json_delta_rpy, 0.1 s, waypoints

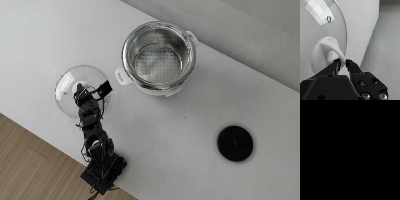R 122 227 89, 42 80 -44, 16 41 90, 6. Camera 65 -112 891, 19 15 -97, 61 -79 0

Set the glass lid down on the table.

{"arm": {"position": {"x": -2.7, "y": -1.9, "z": -23.6}, "rotation": {"roll": -1.0, "pitch": 1.0, "yaw": 0.4}, "grip": 0.00}}
